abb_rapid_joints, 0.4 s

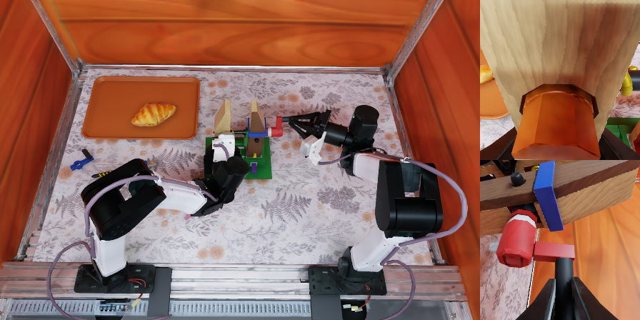R joints 0 98 43 42 -67 -92, 390 -161 194, 41 91 -9, 19 2 98, 14. L joints -56 108 47 35 -55 -21, 361 35 117, 96 4 -27, 3 -100 -2, 42. Camera -146 5 957, 48 -2 -88, 0 -100 3
T_ROB_R: MoveAbsJ [-0.1,97.5,42.9,42.2,-66.9,-92.0], vmax, fine, tool0;
T_ROB_R: g_MoveTo 14.1;
T_ROB_L: MoveAbsJ [-55.8,108.0,46.9,34.6,-54.8,-20.9], vmax, fine, tool0;
T_ROB_L: g_MoveTo 42.1;

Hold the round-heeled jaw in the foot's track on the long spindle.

T_ROB_R: MoveAbsJ [-0.1,100.9,44.3,42.1,-64.4,-91.9], vmax, fine, tool0;
T_ROB_R: g_MoveTo 0.0;
T_ROB_L: MoveAbsJ [-56.1,107.9,46.9,35.0,-54.6,-21.2], vmax, fine, tool0;
T_ROB_L: g_MoveTo 0.0;
